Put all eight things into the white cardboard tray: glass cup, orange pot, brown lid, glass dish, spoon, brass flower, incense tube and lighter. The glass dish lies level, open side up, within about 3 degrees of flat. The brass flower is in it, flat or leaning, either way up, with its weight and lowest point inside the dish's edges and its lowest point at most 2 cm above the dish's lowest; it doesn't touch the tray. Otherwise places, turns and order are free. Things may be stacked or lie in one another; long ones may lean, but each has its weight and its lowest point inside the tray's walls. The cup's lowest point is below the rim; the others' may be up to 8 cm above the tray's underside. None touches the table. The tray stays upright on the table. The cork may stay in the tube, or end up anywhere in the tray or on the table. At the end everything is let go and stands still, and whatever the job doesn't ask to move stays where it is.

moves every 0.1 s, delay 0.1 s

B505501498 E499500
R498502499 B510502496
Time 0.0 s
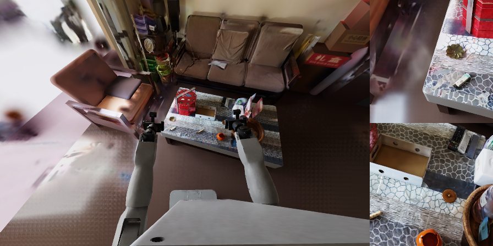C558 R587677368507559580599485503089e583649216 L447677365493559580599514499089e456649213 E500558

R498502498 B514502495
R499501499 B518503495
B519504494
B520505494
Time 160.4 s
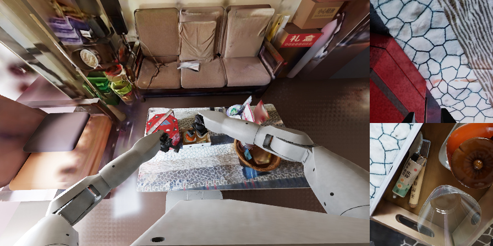C559 R526706352500600501439499579073e603612285 L466707319499600500460500408017e402627236 E500558

hold
hold
hold
hold
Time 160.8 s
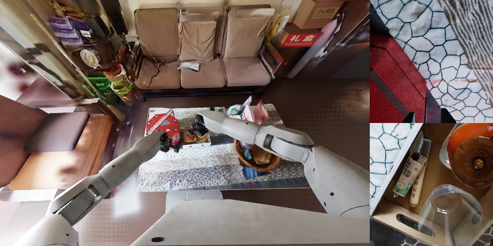C559 R526706352500600501439499579073e603612285 L466707319499600500460500408017e402627236 E500558

hold
hold
hold
hold
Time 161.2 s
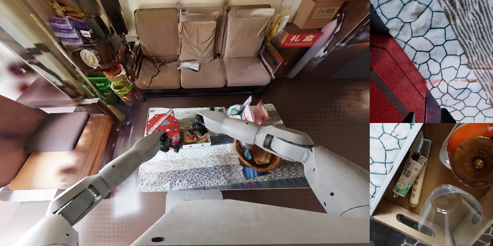C559 R526706352500600501439499579073e603612285 L466707319499600500460500408017e402627236 E500558

hold
hold
hold
hold
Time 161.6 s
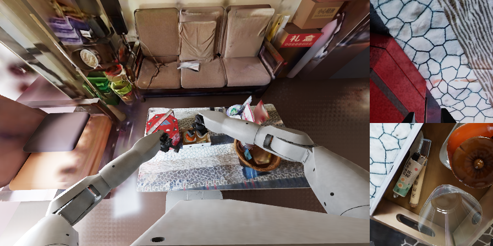C559 R526706352500600501439499579073e603612285 L466707319499600500460500408017e402627236 E500558

done
